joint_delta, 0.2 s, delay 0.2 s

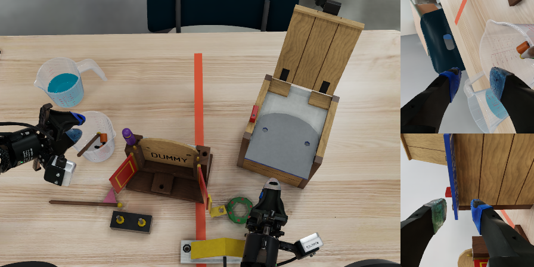R joints -25 -3 -14 73 79 41 33, 244 -129 130, 97 -22 -2, -2 0 -100, 25. L joints -34 -52 59 48 39 15 -46, 362 231 133, 59 -64 -50, -35 35 -87, 31. Camera 1 2 865, 43 0 -90, 0 -100 0

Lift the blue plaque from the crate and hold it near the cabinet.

R507501501504506505507501 L500500500500500500500501
